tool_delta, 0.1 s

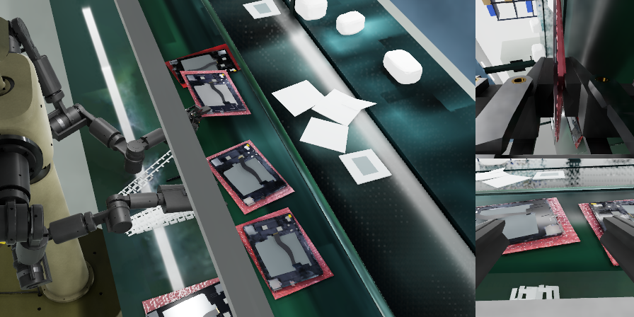R -49 1415 1225, 90 28 33, 34 1 -94, 78. L -117 1409 1620, 63 20 75, -20 98 -8, 6. Base. Head 0 47. Camera 1486, 0 71 70, 100 0 0

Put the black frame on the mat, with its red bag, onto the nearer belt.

R500500500 L500500500500500500494 B510498500
